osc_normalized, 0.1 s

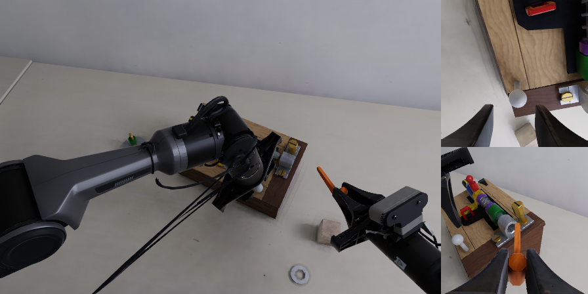R 335 -217 175, 74 63 -24, 64 -77 -1, 14. L 347 -60 136, 25 -21 -94, 80 -50 33, 35. Camera 9 -63 697, 59 12 -80, 20 -98 0

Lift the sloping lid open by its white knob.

[0.000, 0.000, 0.000, 0.000, 0.000, 0.000, 1.00, 0.000, 0.000, -0.002, 0.000, 0.000, 0.000, 0.28]
